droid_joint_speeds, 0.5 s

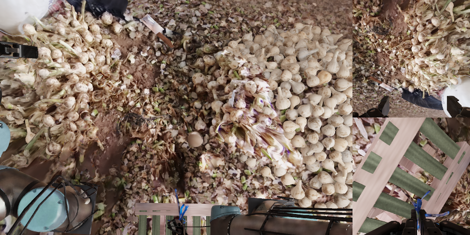R joints 181 -92 147 -146 -115 146, -26 -37 187, 42 2 -91, 74 56 36, 7. L joints 71 -127 113 -103 -83 -16, 372 401 568, 46 -2 -89, 2 100 -1, 88. Camera 41 -12 1162, 30 2 -95, 7 -100 0

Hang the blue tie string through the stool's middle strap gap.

[0.00, 0.00, -0.01, 0.01, 0.00, 0.00, 0.56, 0.00, 0.00, 0.00, 0.00, 0.00, 0.00, 0.00]
